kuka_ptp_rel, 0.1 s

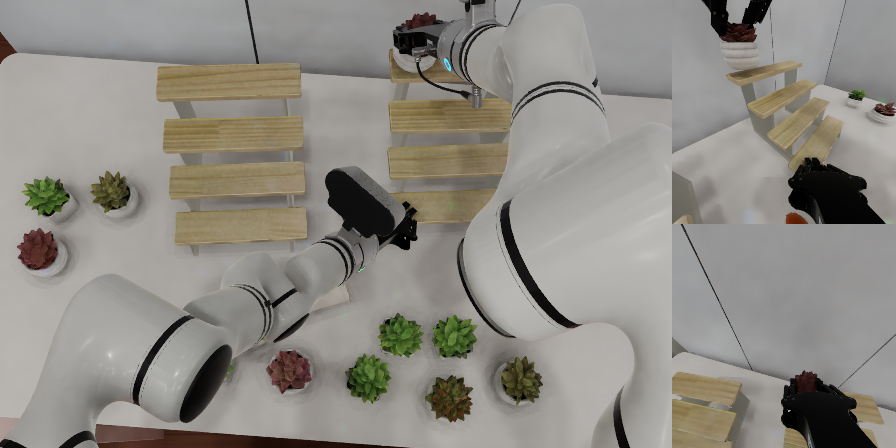R joints 115 103 -87 59 -71 -29 108, 621 -126 252, 69 16 -70, 21 -98 -2, 41. L joints -92 -129 46 -37 25 24 -11, 452 -124 55, 55 -54 -64, -71 -71 -1, 7. Camera 150 -3 850, 34 -2 -94, -1 -100 2

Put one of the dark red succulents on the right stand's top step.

R: PTP_REL {A1 -0.66, A2 0.35, A3 0.00, A4 -0.97, A5 -0.25, A6 0.43, A7 0.60}
R: GRIP(0.0)
L: PTP_REL {A1 0.01, A2 -0.12, A3 -0.03, A4 0.27, A5 -0.02, A6 -0.20, A7 -0.01}
L: GRIP(6.9)
